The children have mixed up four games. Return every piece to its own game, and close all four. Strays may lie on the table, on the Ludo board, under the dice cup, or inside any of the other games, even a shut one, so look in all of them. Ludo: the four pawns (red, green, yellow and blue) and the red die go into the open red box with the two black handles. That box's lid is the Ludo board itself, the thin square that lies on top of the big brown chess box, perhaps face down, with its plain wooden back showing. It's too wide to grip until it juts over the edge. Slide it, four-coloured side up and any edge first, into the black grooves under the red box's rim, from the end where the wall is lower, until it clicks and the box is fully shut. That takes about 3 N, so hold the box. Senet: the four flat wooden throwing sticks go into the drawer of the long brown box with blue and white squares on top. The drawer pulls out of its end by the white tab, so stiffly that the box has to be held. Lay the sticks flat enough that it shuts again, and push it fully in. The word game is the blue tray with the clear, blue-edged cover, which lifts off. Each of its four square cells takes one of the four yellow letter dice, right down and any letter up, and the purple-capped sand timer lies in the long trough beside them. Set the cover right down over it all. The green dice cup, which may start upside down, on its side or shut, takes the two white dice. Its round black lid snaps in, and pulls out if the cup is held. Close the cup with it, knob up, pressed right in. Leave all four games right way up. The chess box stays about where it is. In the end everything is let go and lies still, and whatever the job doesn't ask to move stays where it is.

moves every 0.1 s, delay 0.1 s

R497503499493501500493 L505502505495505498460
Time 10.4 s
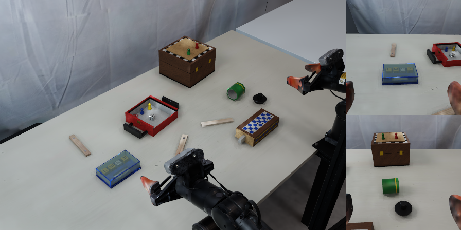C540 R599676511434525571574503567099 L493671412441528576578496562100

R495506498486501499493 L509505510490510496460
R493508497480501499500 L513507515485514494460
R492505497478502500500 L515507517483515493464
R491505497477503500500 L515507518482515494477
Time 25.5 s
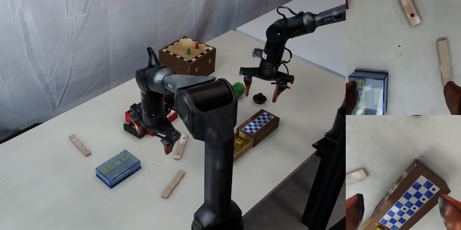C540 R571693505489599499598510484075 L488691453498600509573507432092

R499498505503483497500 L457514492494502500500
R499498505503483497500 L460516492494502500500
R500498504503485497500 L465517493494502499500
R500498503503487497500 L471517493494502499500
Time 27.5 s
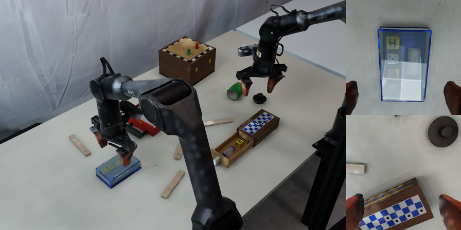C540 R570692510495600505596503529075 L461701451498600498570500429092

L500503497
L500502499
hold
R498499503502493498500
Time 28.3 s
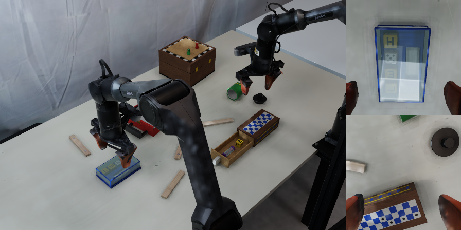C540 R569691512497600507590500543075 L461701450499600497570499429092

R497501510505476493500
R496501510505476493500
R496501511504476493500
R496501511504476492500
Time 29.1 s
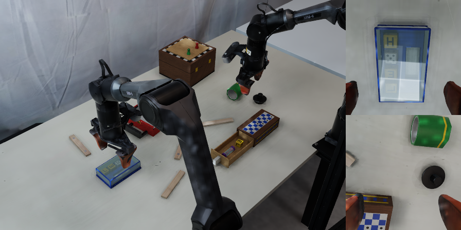C540 R567691520505599516555484582075 L461701450499600497570499429092

R496502511504477491500
R495502511504477491500
R495502511503477491500
R495502511503477490500
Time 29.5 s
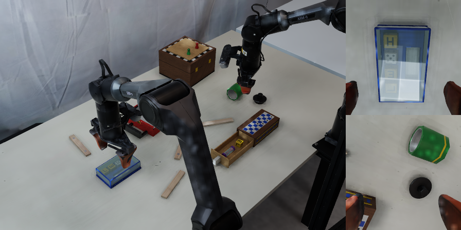C540 R565691524509597521530478593075 L461701450499600497570499429092

R495502511503477490500
R496503511503477489500
R495503511502477489500
R495504511502477489500
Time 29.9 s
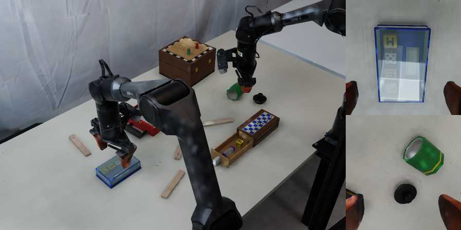C540 R563691528513596526503474596075 L461702450499600497570499429092

R495504511502477488500
R495504511502478488500
R495504511502478488500
R495505511501478487500
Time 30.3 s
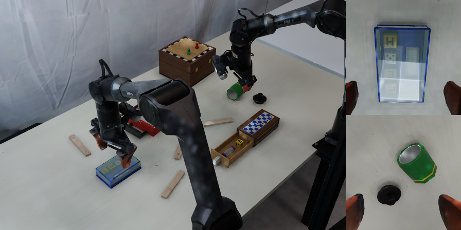C540 R561692532518594530476474594075 L461702450499600497570498429092

R495505511501478487500
R495506511501478487500
R495506511501479487500
R497504508501486491500
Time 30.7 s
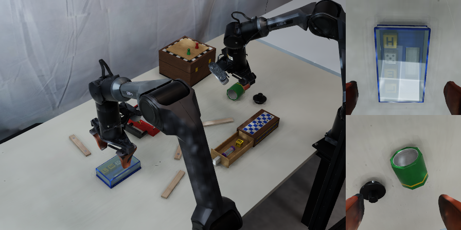C540 R559694536522591535451479585075 L461702450499600497570498429092

R497504507500487491500
R497504506500488491500
R497505506500487491500
R497505506500487491500
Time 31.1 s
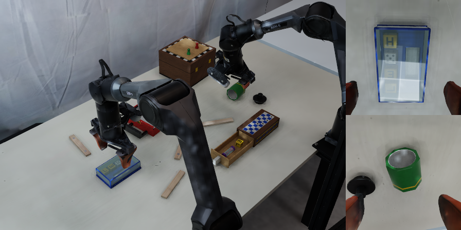C540 R557695538525589538437485576075 L461702450499600497570498429092

R497505507500487491500
R497505507500488491500
R499503505501492493500
R500502502501495496500
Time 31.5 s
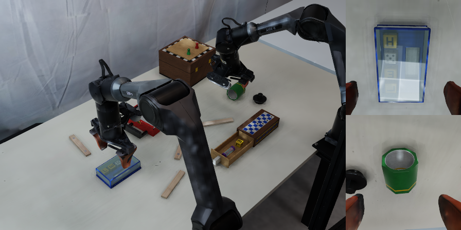C540 R556697541527587540427492567075 L461702450499600497570498429092

hold
hold
hold
hold
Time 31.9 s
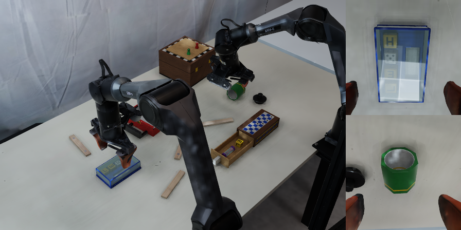C540 R555697541528587541425493565075 L461702450499600497570498429092

L501510500
L502519500
L501518501
L499518503
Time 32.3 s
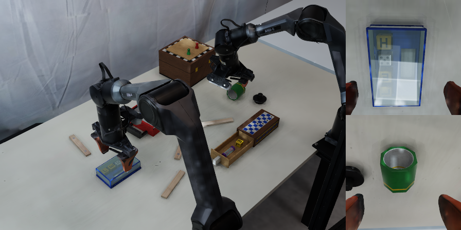C540 R555697541528586542424493565075 L462705449501600495570496429092

L498516504
L498516504
L498514504
L499511503
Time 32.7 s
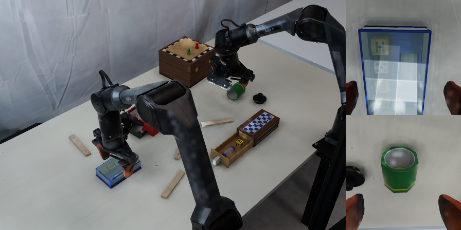C540 R556697541528586542424493565075 L462710449500600495570496429092

L499510503
L499509503502500501500
L498509504
L498509504
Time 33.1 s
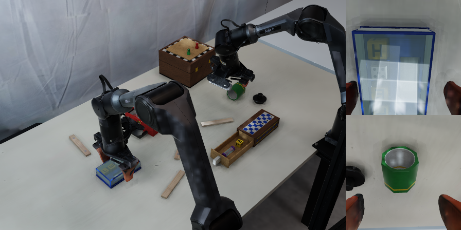C540 R556697541528586542424493565075 L462714449500600496570497429092

L499507504
L499504503
L499502503
L499501503
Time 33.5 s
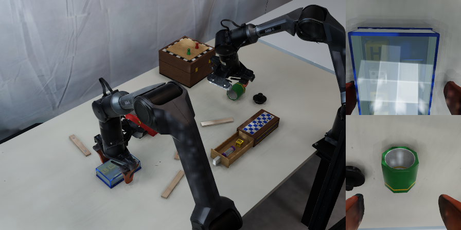C540 R556697541528586542424493565075 L462715449500600496570497429092

L500501504
L500501504
L500500503
hold
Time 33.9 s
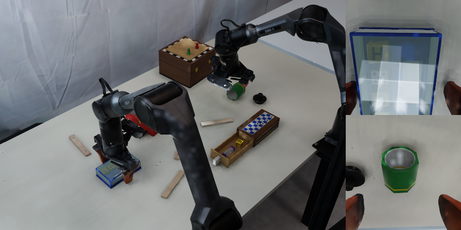C540 R556697541528586542424493565075 L462716449499600496570498429092

hold
L500500501500500500470
L500500500500500500470
L500500500500500500483
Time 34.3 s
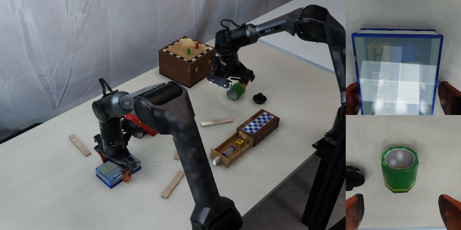C540 R556697541528586542424493565075 L462716449499600497570498429074

L500500500500500500495
L500500500500500500495
L500500500500500500495
L500500500500500500505
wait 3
L500490500
L500480499
L498472497
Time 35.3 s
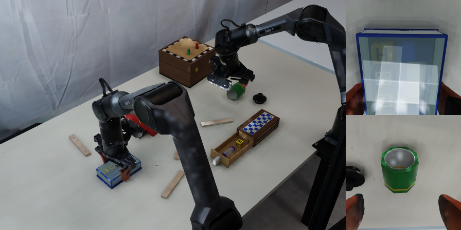C540 R556697541528586542424493565075 L462716449499600497570498429068

L495465495500498501500
L486472485501495501500
L477482475501491501500
L477490474500491501500
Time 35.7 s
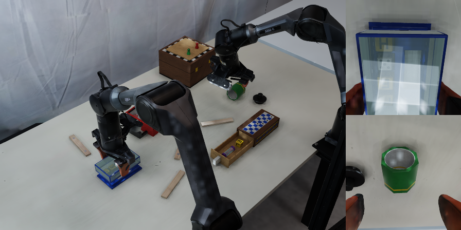C540 R556697541528586542424493565075 L460709447500600497572498431068

L477494471500491501500
L476495468500490501500
L476496469500490501500
L472496467501489502500
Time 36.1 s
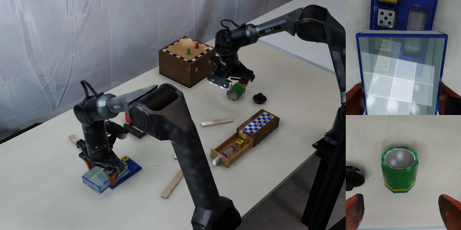C540 R556697541528586542424493565075 L453710438502600496580496440068

L471496467501489503500
L473497469501490503500
L481496480501494503500
L484500484500496502500
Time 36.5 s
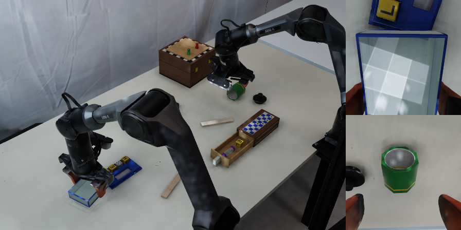C540 R556697541528586542424493565075 L445710428502600497587496451068

L486504486500496502500
L486506486500496502500
L486506487500496502500
L490507490500498502500
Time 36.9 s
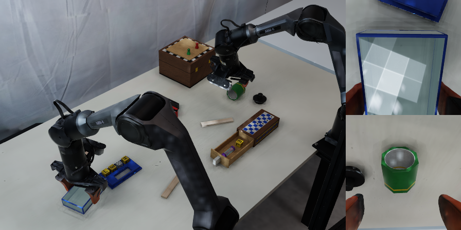C540 R556697541528586542424493565075 L442712424502600497589497455068

L494508494
L496508497
L496507497
L496507497
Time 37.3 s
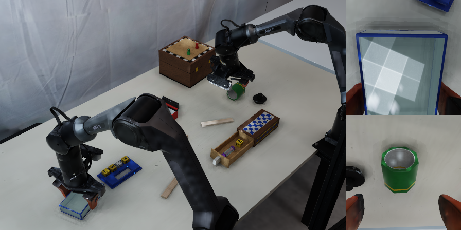C540 R556697541528586542424493565075 L440715422502600498590498457068

L496507498
L496504498
L497501498
L497500498
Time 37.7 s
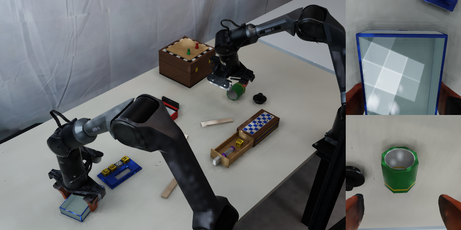C540 R556697541528586542424493565075 L440717422501600498590498456068

L497500498
L498500498
L498500498
L498500498
L498500498
hold
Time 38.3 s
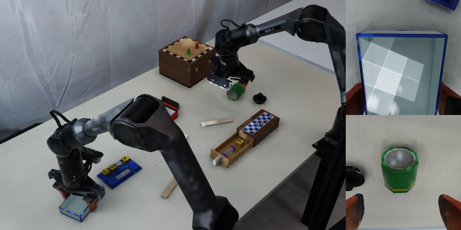C540 R556697541528586542424493565075 L440717422501600498590499456068

hold
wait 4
L500500500500499500521
L500500501500499500521
L500500501500499500512
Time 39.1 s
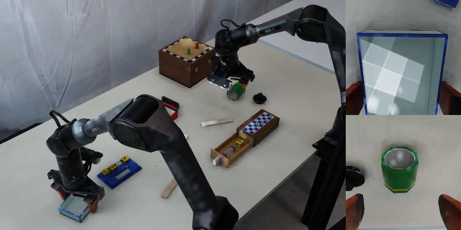C540 R556697541528586542424493565075 L439717422500600498590499456082

hold
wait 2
R504510504498500498500
R507520507497500496500
R506518506497500497500
